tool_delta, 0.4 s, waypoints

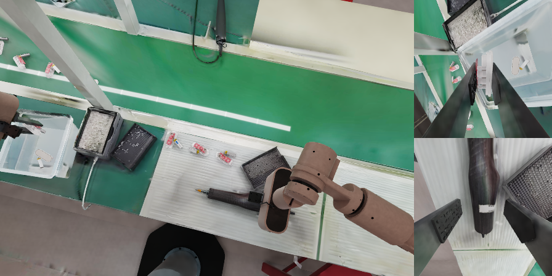R 168 819 50, -1 100 0, 26 0 97, 64. L -489 719 255, 30 94 18, -51 32 -80, 18. Camera 881, 0 96 30, 100 0 0

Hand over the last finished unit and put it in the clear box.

R500500500500500500499 L484532601495499520486
